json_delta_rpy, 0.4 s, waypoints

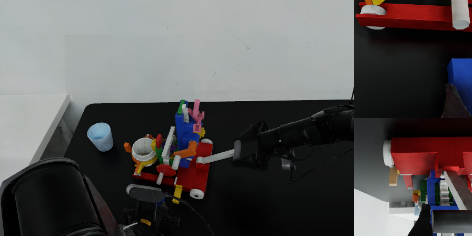R 355 -120 133, 19 74 -65, -97 25 0, 67. L 260 105 20, 70 -13 -71, -19 -98 0, 28. Camera 20 25 635, 68 3 -73, -1 -100 -4

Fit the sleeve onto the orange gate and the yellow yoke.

{"right": {"position": {"x": 0.3, "y": 0.8, "z": 0.6}, "rotation": {"roll": 0.8, "pitch": -0.4, "yaw": -0.2}, "grip": 0.27}, "left": {"position": {"x": -0.4, "y": -0.6, "z": 26.1}, "rotation": {"roll": 0.8, "pitch": 0.0, "yaw": 0.0}, "grip": 0.00}}
